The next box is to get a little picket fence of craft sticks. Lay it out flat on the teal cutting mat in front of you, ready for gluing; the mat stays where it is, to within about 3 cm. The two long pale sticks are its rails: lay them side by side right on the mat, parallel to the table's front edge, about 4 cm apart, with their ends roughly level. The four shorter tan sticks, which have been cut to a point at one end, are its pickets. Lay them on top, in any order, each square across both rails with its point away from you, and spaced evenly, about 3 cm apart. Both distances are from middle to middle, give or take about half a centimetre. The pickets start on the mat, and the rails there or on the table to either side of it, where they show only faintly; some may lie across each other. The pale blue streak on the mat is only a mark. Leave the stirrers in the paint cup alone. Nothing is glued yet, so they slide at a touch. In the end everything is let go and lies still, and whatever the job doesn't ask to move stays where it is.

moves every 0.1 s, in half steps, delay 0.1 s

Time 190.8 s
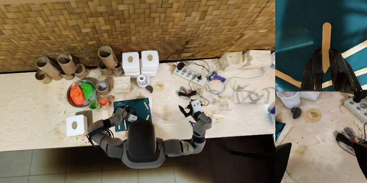C572 R570723305466559573592504539082e578719242 L478771288516598493463499407009e435717265

L499480498
L508466493500518500492
L513458490500536500492
L526472479500568500492
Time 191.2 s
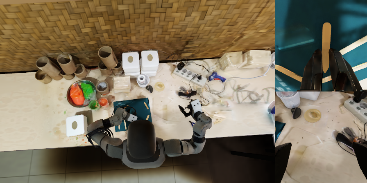C572 R570723305466559573592504539082e578719242 L479767288515599493456501410009e435715266

L530488468498590501492
L529510469496584501492e514482529
L523524476498568501492e517490526
L510524481496536501492
